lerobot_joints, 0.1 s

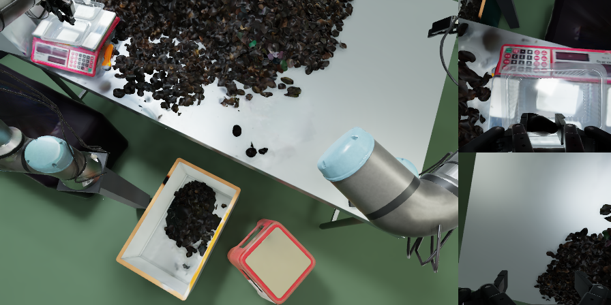R joints 45 -126 111 -95 -70 -42, 375 -616 422, 47 2 -88, -2 100 1, 88. L joints 88 -76 95 -109 -90 7, 579 672 192, 0 0 -100, 14 99 0, 40. Camera -234 -26 1009, 33 1 -94, 7 -100 1
{"right_j1.pos": 44.5, "right_j2.pos": -126.4, "right_j3.pos": 110.9, "right_j4.pos": -94.7, "right_j5.pos": -69.8, "right_j6.pos": -42.5, "right_grip.pos": 100, "left_j1.pos": 88.4, "left_j2.pos": -75.5, "left_j3.pos": 94.6, "left_j4.pos": -109.0, "left_j5.pos": -90.0, "left_j6.pos": 6.5, "left_grip.pos": 46}

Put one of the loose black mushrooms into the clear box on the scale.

{"right_j1.pos": 44.5, "right_j2.pos": -126.4, "right_j3.pos": 110.9, "right_j4.pos": -94.7, "right_j5.pos": -69.8, "right_j6.pos": -42.5, "right_grip.pos": 100, "left_j1.pos": 88.5, "left_j2.pos": -75.3, "left_j3.pos": 94.9, "left_j4.pos": -109.6, "left_j5.pos": -89.9, "left_j6.pos": 6.7, "left_grip.pos": 47}
